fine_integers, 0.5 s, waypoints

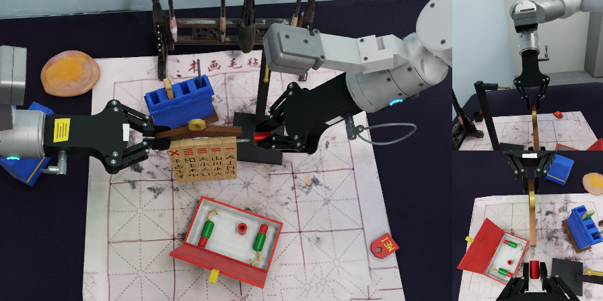R 449 -17 220, -1 69 -73, 100 1 0, 13. L 447 114 234, 1 -98 -22, -100 -1 0, 8. Camera 164 52 808, 41 -3 -91, -6 -100 0
44879,-1685,21991,-17731,-17830,-6996,1348,44657,11389,23403,13794,-13680,11059,799

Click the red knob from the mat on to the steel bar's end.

44849,2,21891,-17718,-17843,-6972,0,44729,11405,23475,13795,-13660,11083,0
